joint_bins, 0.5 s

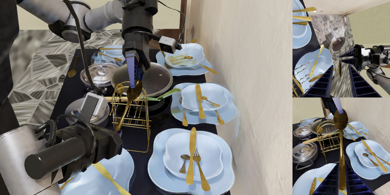R joints -1 -46 -2 -123 -91 60 -139, 350 -124 208, 39 82 -42, 90 -44 0, 14. L joints -45 29 -11 -94 88 83 64, 395 -32 271, 3 -87 -48, -23 -48 85, 37. Camera 416 -605 692, 1 78 -62, 100 -1 0

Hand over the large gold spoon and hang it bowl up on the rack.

128 128 128 128 128 128 128 0 128 126 127 129 127 127 128 77
